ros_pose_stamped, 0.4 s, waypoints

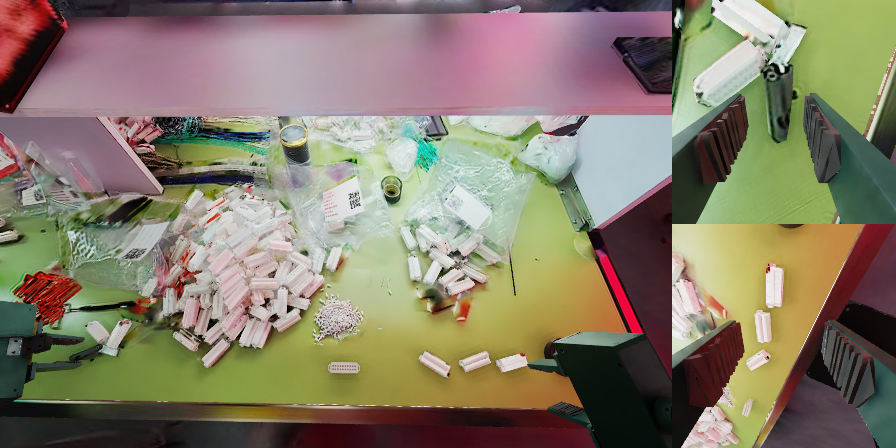R 353 -226 125, 20 11 -97, -92 -31 -23, 55. L 401 593 31, 11 -36 -93, -95 -31 1, 38. Camera 324 83 658, 50 2 -87, 2 -100 -2
right_pose: {position: {x: 0.3534, y: -0.2264, z: 0.1248}, orientation: {x: -0.809, y: 0.576, z: -0.050, w: 0.106}}
right_gripper: {position: 0.0552}
left_pose: {position: {x: 0.4006, y: 0.5934, z: 0.0311}, orientation: {x: 0.795, y: -0.574, z: 0.155, w: 0.115}}
left_gripper: {position: 0.0380}

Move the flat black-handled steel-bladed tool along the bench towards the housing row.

right_pose: {position: {x: 0.3535, y: -0.2264, z: 0.1248}, orientation: {x: -0.809, y: 0.576, z: -0.050, w: 0.106}}
left_pose: {position: {x: 0.4004, y: 0.5929, z: 0.0177}, orientation: {x: 0.794, y: -0.576, z: 0.155, w: 0.116}}
left_gripper: {position: 0.0377}
